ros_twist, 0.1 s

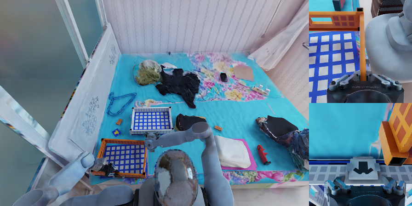R 581 79 77, 71 0 -70, 0 100 0, 87. L 237 320 77, -5 -56 -83, -100 8 0, 12. Camera -120 66 1236, 67 -1 -74, -2 -100 0

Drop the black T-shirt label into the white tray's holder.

right_twist: {linear: {x: -0.029, y: -0.002, z: 0.046}, angular: {x: 0.00, y: 0.00, z: 0.00}}
right_gripper: {position: 0.088}
left_twist: {linear: {x: 0.000, y: 0.000, z: 0.000}, angular: {x: 0.00, y: 0.00, z: 0.00}}
left_gripper: {position: 0.000}
